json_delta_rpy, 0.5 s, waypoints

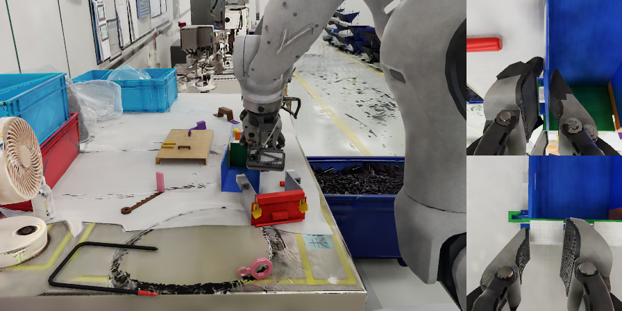R 370 -117 66, 10 62 -78, 99 -14 1, 25. L 373 -9 55, -4 -28 -96, 99 -14 0, 3. Camera 447 791 400, -2 -93 -38, -100 2 0

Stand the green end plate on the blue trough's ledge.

{"right": {"position": {"x": 5.3, "y": -0.3, "z": -0.1}, "rotation": {"roll": 0.0, "pitch": -0.2, "yaw": 0.0}, "grip": 0.31}, "left": {"position": {"x": 0.4, "y": 0.2, "z": 0.0}, "rotation": {"roll": 0.0, "pitch": -0.1, "yaw": 0.0}, "grip": 0.00}}
